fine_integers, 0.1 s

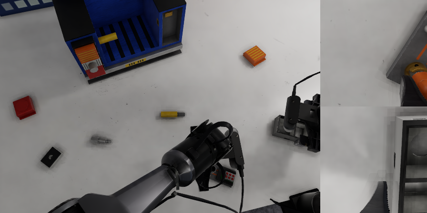R 186 -342 33, 0 0 -100, 85 -52 0, 71. L 171 -47 37, 0 -2 -100, -99 15 -1, 20. Camera 91 66 683, 36 -9 -93, -24 -97 0
18553,-34241,3338,-27378,-15369,46,7097,17087,-4691,3682,20427,-23721,317,2037

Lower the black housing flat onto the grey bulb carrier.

18644,-34311,2262,-27322,-15543,223,7146,16735,-4216,2483,20435,-23773,-171,833
